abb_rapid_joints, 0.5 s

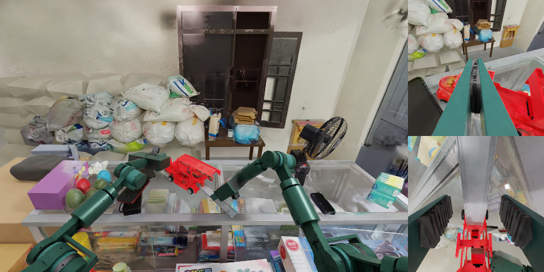R joints -45 96 98 -70 13 84 145, 654 -63 60, 39 46 -80, -76 65 1, 54. L joints 24 95 -78 -32 5 29 -16, 855 192 112, 89 -29 -35, -31 -95 0, 0. Torso joints 152. Base. Camera 46 -1 614, 90 0 -44, 0 -100 0
T_ROB_R: MoveAbsJ [-45.0,96.4,97.6,-69.6,13.0,83.8,144.6], vmax, fine, tool0;
T_ROB_R: g_MoveTo 54.0;
T_ROB_L: MoveAbsJ [24.2,94.7,-78.0,-32.3,5.0,28.8,-15.8], vmax, fine, tool0;
T_ROB_L: g_MoveTo 0.0;
Set_torso [152.0];
Set_base [0.0,0.0,0.0];

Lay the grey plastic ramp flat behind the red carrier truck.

T_ROB_R: MoveAbsJ [-45.2,96.1,97.6,-72.5,13.2,86.5,145.1], vmax, fine, tool0;
T_ROB_R: g_MoveTo 54.2;
Set_base [-0.1,0.0,0.0];
